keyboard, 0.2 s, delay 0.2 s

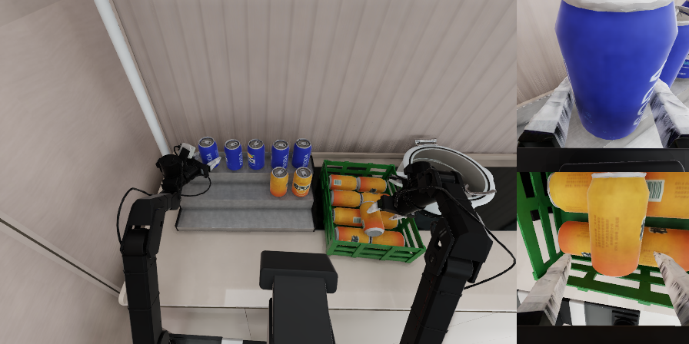R 408 679 415, -26 94 23, 95 28 -10, 85. L -182 606 624, 57 8 82, 82 0 -57, 66. Camera 843, 0 75 67, 100 1 0

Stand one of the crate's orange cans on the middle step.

R> a1 f17 w6 k1 q2 l1 L> d1 f10 w6 x41
